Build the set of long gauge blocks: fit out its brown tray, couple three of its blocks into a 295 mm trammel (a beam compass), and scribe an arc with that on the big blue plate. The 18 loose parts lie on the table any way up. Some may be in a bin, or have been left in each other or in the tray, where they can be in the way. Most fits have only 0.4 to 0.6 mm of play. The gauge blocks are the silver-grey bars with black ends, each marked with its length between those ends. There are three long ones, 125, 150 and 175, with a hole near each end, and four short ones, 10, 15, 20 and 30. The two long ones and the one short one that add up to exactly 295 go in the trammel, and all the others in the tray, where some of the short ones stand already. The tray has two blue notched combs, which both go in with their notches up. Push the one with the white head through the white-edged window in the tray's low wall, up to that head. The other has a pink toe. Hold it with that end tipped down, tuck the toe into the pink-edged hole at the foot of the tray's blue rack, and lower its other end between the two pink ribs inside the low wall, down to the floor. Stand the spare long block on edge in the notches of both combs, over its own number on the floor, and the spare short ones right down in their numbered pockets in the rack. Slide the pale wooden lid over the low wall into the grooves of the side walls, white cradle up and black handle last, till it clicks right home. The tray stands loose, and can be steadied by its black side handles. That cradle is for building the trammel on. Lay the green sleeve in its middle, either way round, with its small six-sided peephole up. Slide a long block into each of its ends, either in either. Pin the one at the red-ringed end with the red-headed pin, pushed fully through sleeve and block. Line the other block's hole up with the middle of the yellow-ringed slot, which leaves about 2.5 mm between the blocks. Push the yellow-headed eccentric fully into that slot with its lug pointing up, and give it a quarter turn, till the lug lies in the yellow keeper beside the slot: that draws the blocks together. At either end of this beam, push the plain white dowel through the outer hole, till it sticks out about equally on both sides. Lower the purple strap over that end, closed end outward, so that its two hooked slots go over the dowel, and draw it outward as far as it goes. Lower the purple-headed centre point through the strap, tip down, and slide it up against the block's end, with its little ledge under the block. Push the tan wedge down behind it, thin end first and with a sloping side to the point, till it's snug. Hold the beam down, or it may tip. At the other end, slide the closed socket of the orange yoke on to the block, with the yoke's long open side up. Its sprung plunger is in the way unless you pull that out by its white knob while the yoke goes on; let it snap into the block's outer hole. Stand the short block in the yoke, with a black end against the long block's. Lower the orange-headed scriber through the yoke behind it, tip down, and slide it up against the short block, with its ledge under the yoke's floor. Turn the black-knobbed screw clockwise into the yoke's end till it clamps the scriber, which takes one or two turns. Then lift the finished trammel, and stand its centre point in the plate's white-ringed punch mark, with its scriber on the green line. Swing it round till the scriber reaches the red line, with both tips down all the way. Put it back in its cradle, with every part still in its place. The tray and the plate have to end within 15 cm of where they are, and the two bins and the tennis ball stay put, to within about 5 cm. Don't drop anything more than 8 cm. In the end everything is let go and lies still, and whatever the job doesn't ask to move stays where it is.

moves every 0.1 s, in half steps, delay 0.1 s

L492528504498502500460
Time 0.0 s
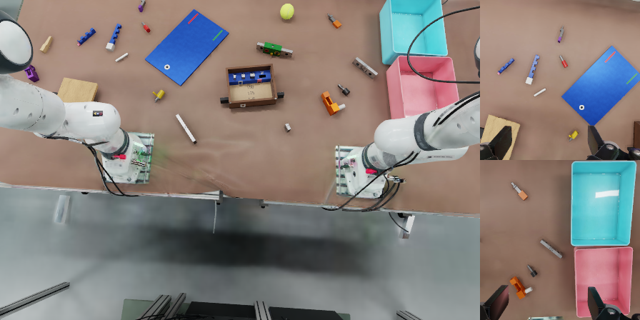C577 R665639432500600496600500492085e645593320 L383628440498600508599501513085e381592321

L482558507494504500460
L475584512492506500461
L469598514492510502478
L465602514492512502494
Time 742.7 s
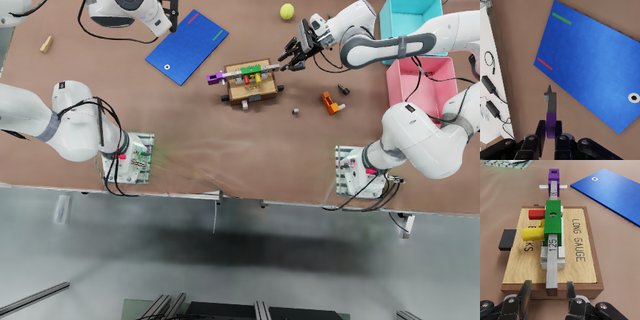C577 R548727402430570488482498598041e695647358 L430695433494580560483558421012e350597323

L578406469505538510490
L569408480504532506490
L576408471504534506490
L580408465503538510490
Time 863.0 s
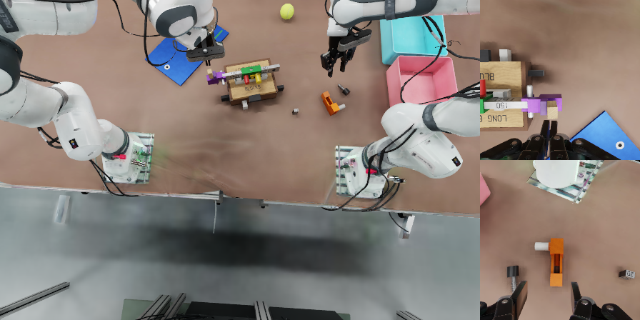C577 R604719385522586455409501458050e655600336 L476703387499600500402500480002e384592321

R494502496e589546545
R496502498496502506500e597556548
R498502498496502506500e595562548
Re589564545
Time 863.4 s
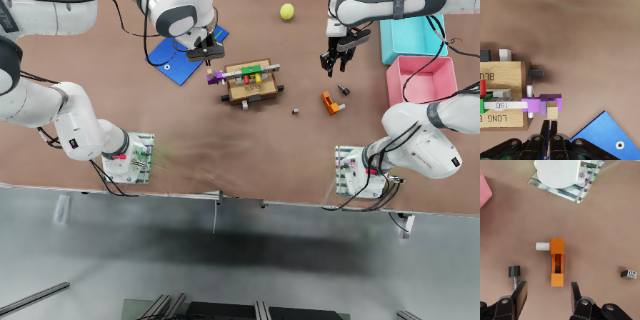C577 R603719385522586455409502458050e664605341 L476703387499600500402500480002e384592321

R496500498e579566541
R496498496
R498498496
R502498498504498496500
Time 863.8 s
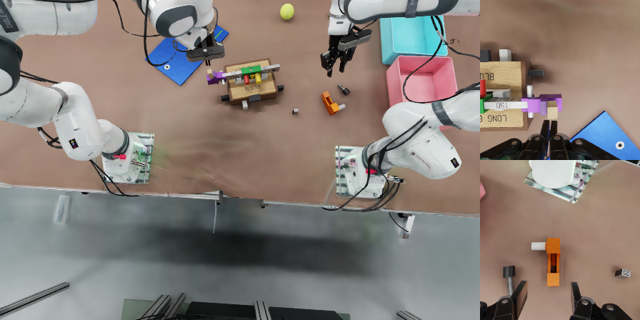C577 R602719385518586452408497460050e676615347 L476703387499600500402500480002e384592321

R508498502506496494500
R512498503506496492500
R512500501504498494500
R512504501504498494500
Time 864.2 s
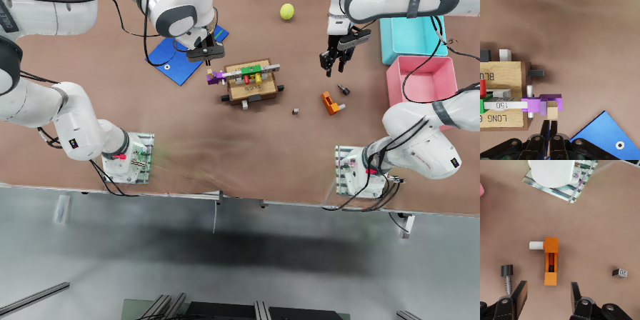C577 R602719384518586453409497459050e677616348 L476703387499600500402500480002e384592321

R510504499
R508506500
R504506498
R502506498
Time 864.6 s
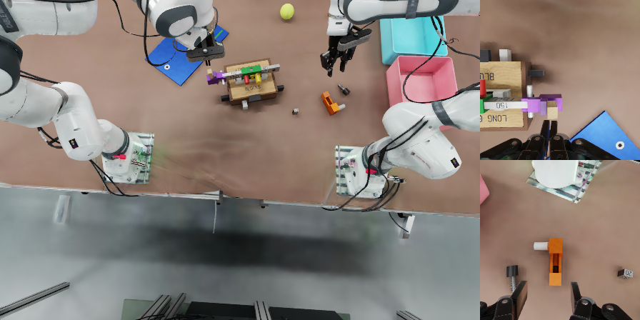C577 R603718385521586455409501459050e676615347 L476703387499600500402500480002e384592321

R498504500
R496504500
R496504502
R496504500
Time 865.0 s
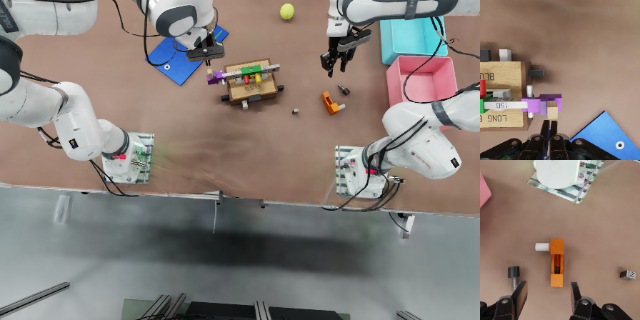C577 R603719384522586455409502458050e675614347 L476703387499600500402500480002e384592321

R498502500
hold
hold
hold
